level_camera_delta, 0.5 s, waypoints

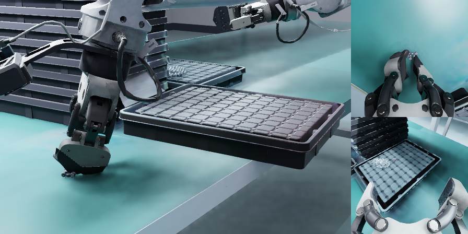R 102 110 1105, -95 24 -20, -21 -2 98, 121. L -117 221 540, -28 96 -8, -28 0 96, 7. Camera 233, 0 29 96, 100 0 0

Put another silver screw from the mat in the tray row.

L504486501500500500494
